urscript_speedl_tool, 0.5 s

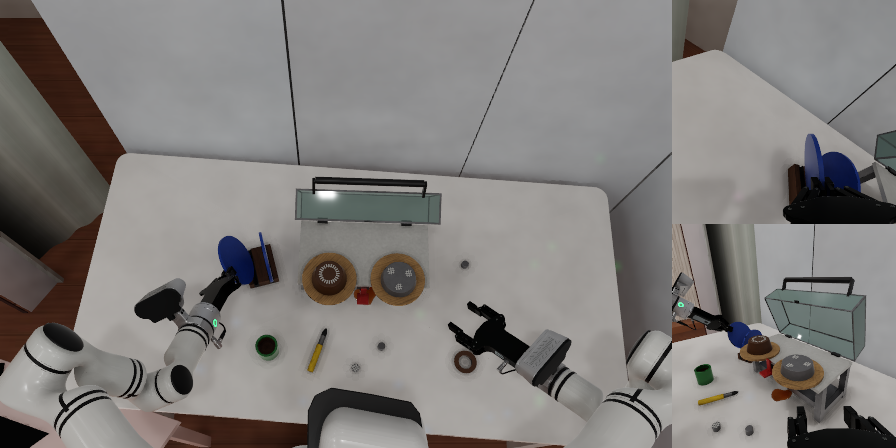R 258 1133 285, -64 43 64, 71 0 71, 50. L -210 1166 387, 15 61 77, 84 -50 23, 6. Camera 1284, 1 92 39, 100 -1 0

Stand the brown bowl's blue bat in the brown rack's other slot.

speedl(in_tool([0.000, 0.000, 0.000, 0.00, 0.00, 0.00]), a=5) # right
rq_move(52) # right
speedl(in_tool([-0.014, -0.007, 0.017, 0.01, -0.01, 0.03]), a=5) # left
rq_move(255) # left
